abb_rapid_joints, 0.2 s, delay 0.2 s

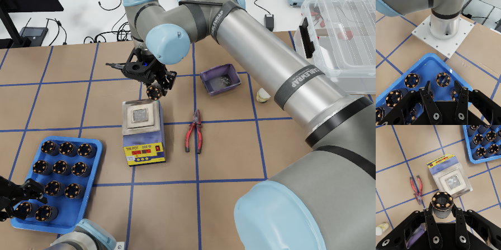R joints 118 -51 55 -90 -84 -131, 579 115 205, -12 6 -99, 35 94 1, 51. L joints -35 -81 -134 -76 96 196, 232 523 90, -30 -23 -93, -61 80 0, 70. Camera 179 -8 793, 41 4 -91, -3 -100 -6
T_ROB_R: MoveAbsJ [118.3,-51.1,55.2,-89.9,-84.4,-131.5], vmax, fine, tool0;
T_ROB_R: g_MoveTo 50.7;
T_ROB_L: MoveAbsJ [-35.0,-81.5,-133.5,-75.7,96.2,195.9], vmax, fine, tool0;
T_ROB_L: g_MoveTo 69.7;

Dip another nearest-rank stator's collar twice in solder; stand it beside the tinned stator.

T_ROB_R: MoveAbsJ [105.0,-57.1,80.6,-104.8,-64.9,-123.8], vmax, fine, tool0;
T_ROB_R: g_MoveTo 11.2;
T_ROB_L: g_MoveTo 69.8;
